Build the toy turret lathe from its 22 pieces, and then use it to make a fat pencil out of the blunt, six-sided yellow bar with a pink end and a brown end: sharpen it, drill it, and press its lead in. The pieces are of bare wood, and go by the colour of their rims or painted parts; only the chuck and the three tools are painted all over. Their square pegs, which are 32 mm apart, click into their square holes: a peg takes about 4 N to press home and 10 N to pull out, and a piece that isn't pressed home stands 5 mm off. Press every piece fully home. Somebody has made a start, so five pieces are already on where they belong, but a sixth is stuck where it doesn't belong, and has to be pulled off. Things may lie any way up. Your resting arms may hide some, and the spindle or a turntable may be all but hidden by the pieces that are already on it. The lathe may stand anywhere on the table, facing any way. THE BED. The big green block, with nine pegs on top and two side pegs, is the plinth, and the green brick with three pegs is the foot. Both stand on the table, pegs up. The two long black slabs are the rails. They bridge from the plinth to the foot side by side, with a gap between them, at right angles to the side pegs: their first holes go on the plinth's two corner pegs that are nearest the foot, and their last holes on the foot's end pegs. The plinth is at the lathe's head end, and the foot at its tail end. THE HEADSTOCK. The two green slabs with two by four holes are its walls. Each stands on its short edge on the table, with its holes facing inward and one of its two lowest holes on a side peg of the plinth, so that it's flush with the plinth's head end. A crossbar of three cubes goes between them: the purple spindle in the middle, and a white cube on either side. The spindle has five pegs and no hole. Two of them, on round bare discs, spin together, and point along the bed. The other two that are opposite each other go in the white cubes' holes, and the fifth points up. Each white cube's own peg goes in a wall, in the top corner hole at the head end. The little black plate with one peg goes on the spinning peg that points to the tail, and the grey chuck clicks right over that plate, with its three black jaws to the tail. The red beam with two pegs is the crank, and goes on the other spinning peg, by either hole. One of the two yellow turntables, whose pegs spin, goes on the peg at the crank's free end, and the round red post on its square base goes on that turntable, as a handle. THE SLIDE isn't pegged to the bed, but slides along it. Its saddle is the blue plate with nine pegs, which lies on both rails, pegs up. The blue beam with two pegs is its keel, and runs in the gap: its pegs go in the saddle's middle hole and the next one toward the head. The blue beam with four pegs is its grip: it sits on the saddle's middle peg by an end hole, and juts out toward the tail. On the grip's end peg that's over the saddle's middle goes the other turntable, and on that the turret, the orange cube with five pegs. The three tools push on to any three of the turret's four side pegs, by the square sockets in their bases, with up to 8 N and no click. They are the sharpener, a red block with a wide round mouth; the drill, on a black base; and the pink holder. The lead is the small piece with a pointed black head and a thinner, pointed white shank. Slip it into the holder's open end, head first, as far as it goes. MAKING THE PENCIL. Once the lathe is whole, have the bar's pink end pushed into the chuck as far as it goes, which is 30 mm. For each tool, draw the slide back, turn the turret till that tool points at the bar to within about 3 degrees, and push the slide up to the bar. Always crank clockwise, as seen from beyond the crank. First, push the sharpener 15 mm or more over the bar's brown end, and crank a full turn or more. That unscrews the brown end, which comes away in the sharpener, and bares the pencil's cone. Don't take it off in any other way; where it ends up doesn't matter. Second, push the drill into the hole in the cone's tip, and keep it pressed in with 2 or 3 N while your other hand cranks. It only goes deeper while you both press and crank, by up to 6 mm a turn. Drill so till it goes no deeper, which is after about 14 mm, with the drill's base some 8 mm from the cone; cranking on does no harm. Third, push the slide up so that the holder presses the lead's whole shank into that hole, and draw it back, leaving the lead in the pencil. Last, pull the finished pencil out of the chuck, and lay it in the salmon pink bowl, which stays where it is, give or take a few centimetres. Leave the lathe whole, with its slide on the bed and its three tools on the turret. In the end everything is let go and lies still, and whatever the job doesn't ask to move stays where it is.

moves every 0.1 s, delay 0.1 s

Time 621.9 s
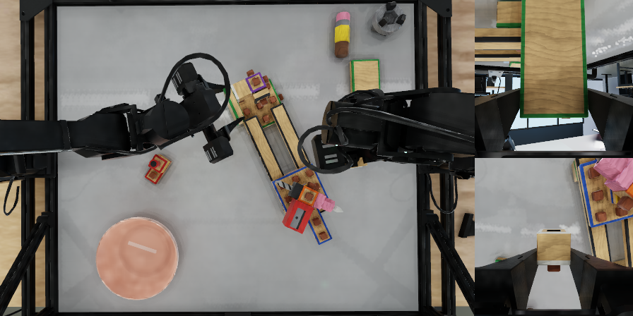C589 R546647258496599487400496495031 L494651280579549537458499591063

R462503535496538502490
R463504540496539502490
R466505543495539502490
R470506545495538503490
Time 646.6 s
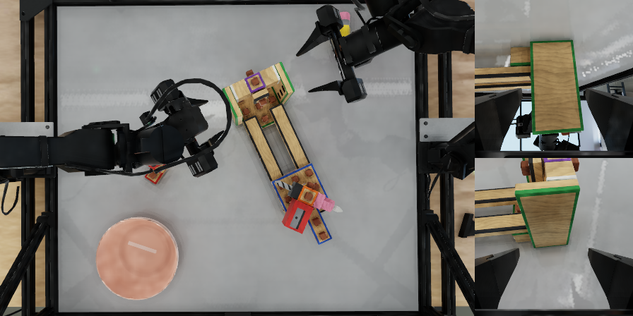C589 R529659298423560477472500596076 L482656273566563541453492588066

R514501506500508499500 L489495493500497503490
R514501505500508498500 L488495494500497503494
R513501505500508498500 L489496494500497503500
R514500506500507499500 L489496493500496503491
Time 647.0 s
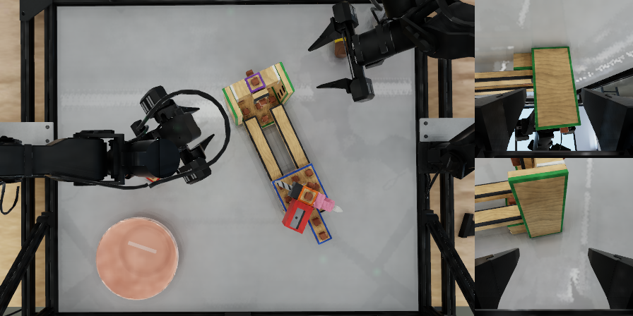C589 R534659300423562486482499598076 L477654270561566543450490586056

R514500506501507499500 L489497493499495503491
R514500506501508499500 L488497493498495502495
R513500506500507499500 L489497493498496502500
R514499507500507499500 L489497492497495502500
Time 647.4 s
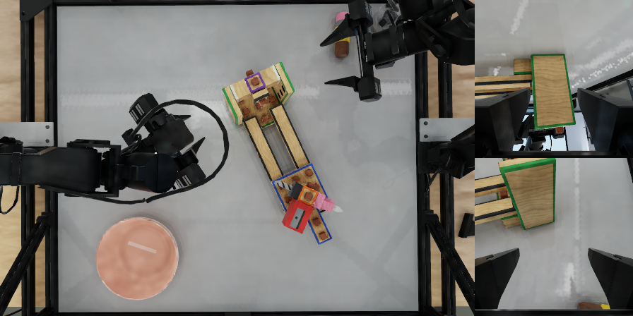C589 R540659303422562494492499600076 L473653267556569545445490583048

R514499506501508499500 L489498492496494502500
R514500506501508500500 L488498492496493501500
R513500506501507500500 L489499493496494501500
R514499506501507499500 L489499493496493501500
